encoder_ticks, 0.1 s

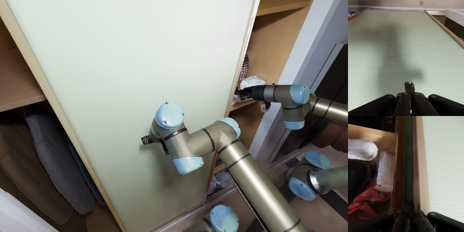R joints 109 -118 125 -160 -95 3, 412 -47 1467, 86 20 -46, -23 97 0, 0. L joints 92 -127 111 -105 -92 3, 339 443 1442, 50 0 -87, 0 100 0, 0. Camera -155 615 2063, 64 -34 -69, -47 -88 0
3286,703,3467,233,962,2080,0,3100,607,3305,858,1004,2080,0

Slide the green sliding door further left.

3326,727,3454,222,929,2099,0,3100,607,3305,858,1004,2080,0
